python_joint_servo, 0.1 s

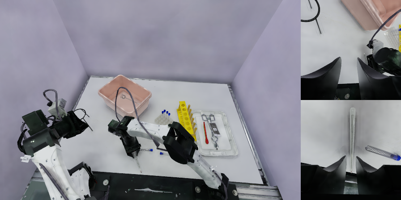R joints 67 138 115 -69 0 39, 147 99 23, -1 -3 -100, 47 -88 2, 20. L joints 41 41 52 -60 40 5, 189 327 228, 80 -15 -58, 14 -90 42, 33. Camera -130 -2 835, 63 4 -78, 7 -100 0
right.servo_j([1.176, 2.408, 2.012, -1.212, 0.003, 0.677])
right.gripper.move(0.020)
left.servo_j([0.713, 0.715, 0.909, -1.050, 0.700, 0.085])
left.gripper.move(0.033)

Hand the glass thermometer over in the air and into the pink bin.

right.servo_j([1.172, 2.410, 1.964, -1.143, 0.006, 0.674])
left.gripper.move(0.034)
